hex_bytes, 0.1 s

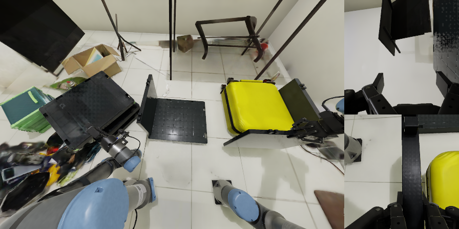R 643 528 122, -47 88 -7, 4 10 99, 26. L -431 496 160, -78 -16 61, -16 99 6, 78. Camera 865, 0 91 42, 100 0 0

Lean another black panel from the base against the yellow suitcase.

80A800805800800800FFD8008008008008008001A5
